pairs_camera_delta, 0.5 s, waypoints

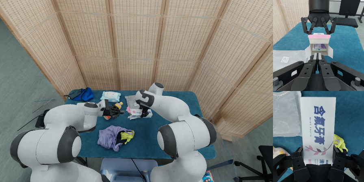R 36 180 1121, -35 67 65, 22 74 -64, 55. L -114 164 1057, 87 15 47, 22 74 -64, 2. Camera 1146, 1 -66 -75

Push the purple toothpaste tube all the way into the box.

R: position x=+0 y=+0 z=+0 rotation rx=+0.1 ry=+0.0 rz=-0.1 grip=-40 | L: position x=-8 y=-1 z=-8 rotation rx=-0.2 ry=+0.3 rz=+0.0 grip=-2
